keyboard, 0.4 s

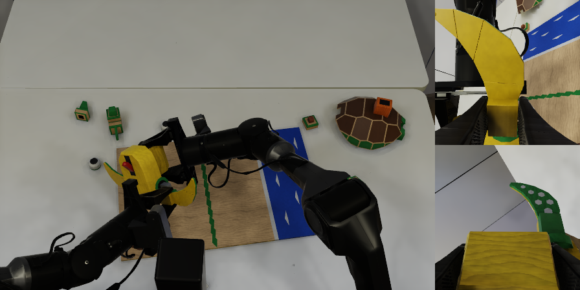R -135 892 596, -95 30 -1, 26 80 -54, 60. L -92 858 486, 57 34 75, 22 81 -54, 22. Camera 1082, 0 82 58, 100 0 0

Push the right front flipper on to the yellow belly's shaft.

R> a4 r1 s3 j1 x40 L> x22
